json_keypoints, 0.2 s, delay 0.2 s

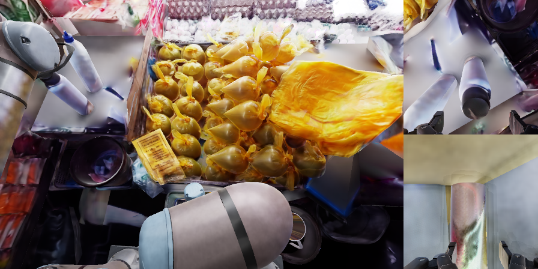R 135 -18 -160, -50 -7 -86, -87 7 50, 60. L 620 495 388, 24 32 -91, -78 63 1, 88. Camera 227 -56 821, 38 5 -92, 4 -100 -4
{"right": {"points": [195.2, -9.8, -56.1, 169.6, -21.0, -179.4, 100.7, -15.4, -139.9]}, "left": {"points": [590.3, 456.8, 497.9, 577.7, 529.1, 388.8, 661.6, 461.8, 387.5]}}

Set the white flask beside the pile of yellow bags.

{"right": {"points": [198.7, -10.3, -46.3, 173.3, -21.5, -169.6, 104.8, -15.9, -130.6]}, "left": {"points": [590.6, 456.9, 498.2, 577.9, 529.3, 389.1, 661.8, 462.0, 387.8]}}
